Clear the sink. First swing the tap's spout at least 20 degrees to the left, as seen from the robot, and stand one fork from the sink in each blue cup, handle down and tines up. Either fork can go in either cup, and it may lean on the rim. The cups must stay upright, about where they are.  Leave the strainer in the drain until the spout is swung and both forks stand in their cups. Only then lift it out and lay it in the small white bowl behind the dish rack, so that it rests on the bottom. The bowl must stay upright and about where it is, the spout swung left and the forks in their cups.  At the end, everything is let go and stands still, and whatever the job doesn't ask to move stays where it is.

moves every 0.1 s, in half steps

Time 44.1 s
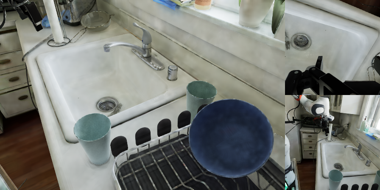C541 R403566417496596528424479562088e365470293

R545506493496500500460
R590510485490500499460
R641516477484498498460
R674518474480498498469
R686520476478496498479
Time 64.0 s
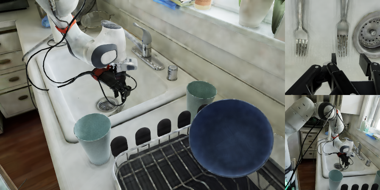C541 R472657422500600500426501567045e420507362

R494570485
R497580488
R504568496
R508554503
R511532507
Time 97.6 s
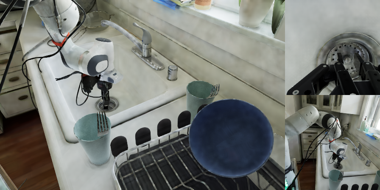C541 R451676429491599490472507596026e419521371

R510530505505500494500
R509518507505500494500
R511508507503500494500
R511504507
R510502505
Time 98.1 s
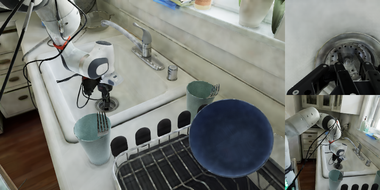C541 R452679430492599490472507596026e420524372

R508502503
R504504500
hold
hold
hold
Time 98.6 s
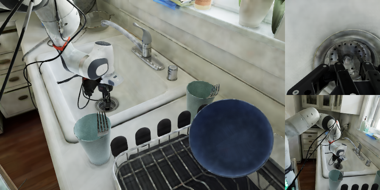C541 R453679430494599491472507596026e419524373

hold
hold
hold
R498498500500502500474
R498496500500502500474
R498496500500502500477
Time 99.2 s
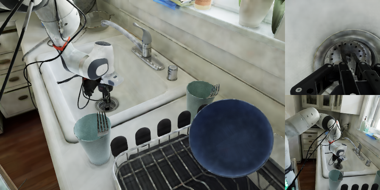C541 R453679430494599491472507596013e419524373

R498496500500500500486
R498496498500500500489
R498496498500500500489
R498496498500500500489
hold
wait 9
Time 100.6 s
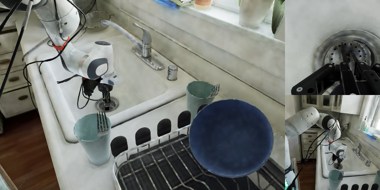C541 R453679430494599492472506596011e419523372

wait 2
R500476500
R502452502
R504412498498494502490
R507380495496488504490
R510346481493474505490
R516322467491462505490
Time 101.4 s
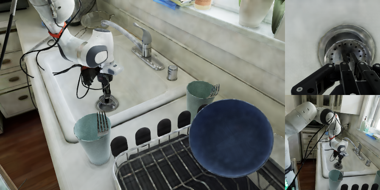C541 R454663431494599491468507594011e416512368

R519310454491454505490
R520304446489450507490
R520306442489448507490
R520308444491446507490
R524312446491444507490
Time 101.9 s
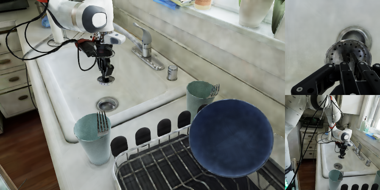C541 R458631425496599484445511583011e411493356

R530316445491444507490
R551326441489442507490
R569334435489440507490
R600354430489438507490
R622372429489438507490
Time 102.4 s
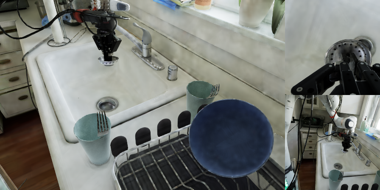C541 R468596412500597476419514556011e404480341

R648400429489440507490
R664424429489440509490
R676446430489444509490
R682462431489446507490
R688474436487446507490
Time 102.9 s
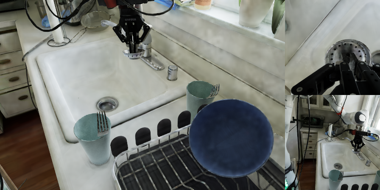C541 R492583397505596473405513529011e407479336

R692480438487446507490
R693482440487448509490
R695482440487448509490
R696486434487448507490
R695492428487450507490
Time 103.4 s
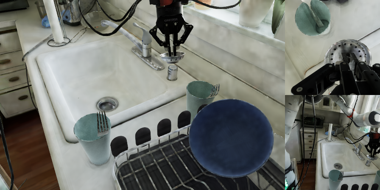C541 R525578380512594469401512496011e420486336

R690504418489450507490
R684514411489452507490
R676532400489454505490
R672544394492456503490
R663558389492458501490
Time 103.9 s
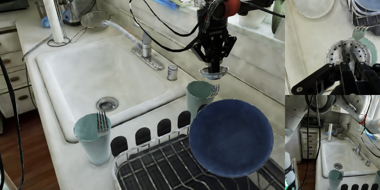C541 R550579362516593467404507473011e432495334

R657566384494460501490
R645574389494466501490
R636578394494470499490
R625584405496476500490
R618588414498480498490
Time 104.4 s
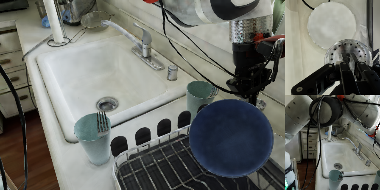C541 R571593338519593467410503456011e445509328

R606586427498486498490
R597582436500490496490
R576560462500490496490
R558536482502492496490
R542518498502492496490
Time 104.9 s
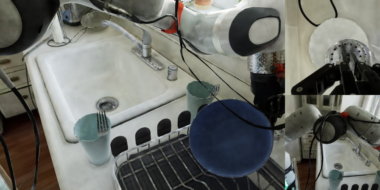C541 R581604327520592466411503454011e452522324

R534506506502492498490
R528504505502492498490
R524508505502494500490
R520508502
R518500500
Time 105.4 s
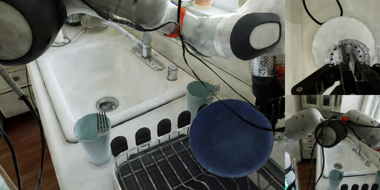C541 R583607328521592467412503452011e453525325

R518488498
R514480499
R508480501
R502486502
R498496502
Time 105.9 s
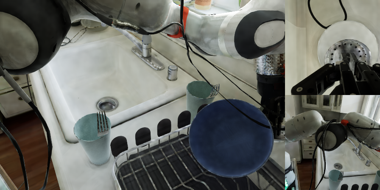C541 R586605328522592468413504452011e454528324

R496502502
R494504501
R494504501
R494502501
R496502502
R496502502
R496500502
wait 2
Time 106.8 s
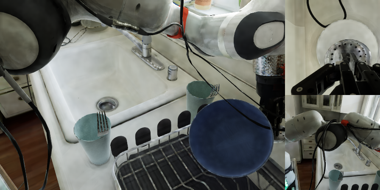C541 R585606328522592468413504452011e454528324

R498496500
R498496500
R500494500
R503518494
R505540487
R508560483
R512572477
R516570478
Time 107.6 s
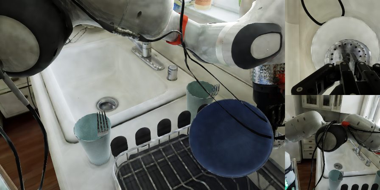C541 R584612326520593468413502451011e455529324

R520562480
R520542486501500494490
R519524492501500494490
R519512494501500494490
R517506494499500494490
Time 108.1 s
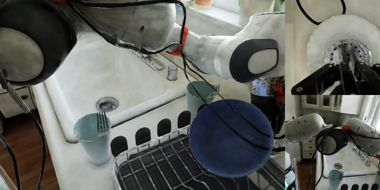C541 R584618325521593469413503451011e455532323

R517506494
R515508494
R513508493
R511508493
R509506495
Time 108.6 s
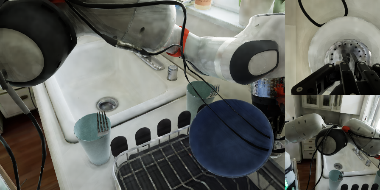C541 R585618325522592469413504451011e456532323

R506506497
R504506498
R502506498
R502506500
R500506500
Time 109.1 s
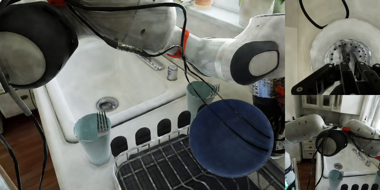C541 R587618324523592468413505451011e456534323

R498506500500500500514
R496506500500502502513
R496504500500502502513
R498498502500500500505
R498494502
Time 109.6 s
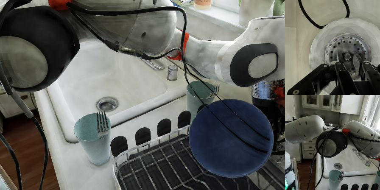C541 R587619324523592468413505451024e456535323

R496494502
R496494502
R496494502
R496494502
R496494502
R496494502
R496494502
R496494502
R496494502
R498496502
R498496502
hold
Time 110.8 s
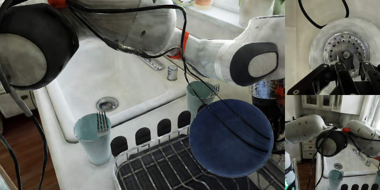C541 R586619324523592468413505451024e456534323

hold
hold
hold
hold
R495474510
R488446517
